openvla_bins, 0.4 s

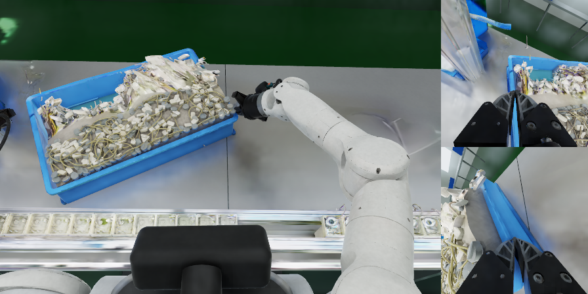R 40 -119 996, -59 0 81, 71 46 52, 0. L -566 -63 791, -5 -16 99, 91 -40 -2, 0. Camera 850, 3 -55 -84

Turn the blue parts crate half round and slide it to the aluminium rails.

119 132 124 128 117 120 0 128 128 128 128 128 128 0
